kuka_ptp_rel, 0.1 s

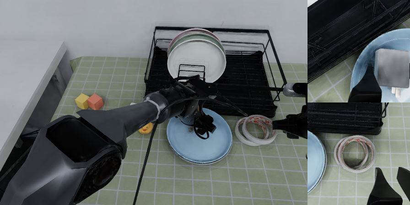R joints 4 98 -45 -23 12 28, 373 -296 102, 51 -2 -86, -6 -100 -1, 29. L joints -38 140 -108 5 32 -4, 454 -68 39, 38 -27 -88, -67 -74 -7, 57. Camera 21 35 615, 66 2 -75, -1 -100 -4

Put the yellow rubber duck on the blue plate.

R: GRIP(30.5)
L: PTP_REL {A1 0.15, A2 -1.67, A3 0.37, A4 0.48, A5 1.44, A6 -1.05}
L: GRIP(56.7)
